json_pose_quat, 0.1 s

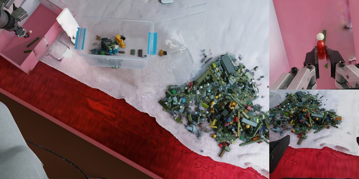R 305 -335 228, 80 20 -57, 25 -97 1, 100. L 437 712 67, 20 -5 -98, -19 -98 1, 12. Camera 125 25 1274, 25 14 -96, 48 -88 0
{"right": {"position": [0.305, -0.335, 0.228], "rotation": [0.053, -0.880, -0.112, -0.459], "gripper": 0.100}, "left": {"position": [0.437, 0.712, 0.067], "rotation": [0.016, 0.991, -0.092, 0.100], "gripper": 0.012}}

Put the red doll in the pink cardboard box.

{"left": {"position": [0.438, 0.718, 0.047], "rotation": [0.012, 0.991, -0.087, 0.099], "gripper": 0.000}}
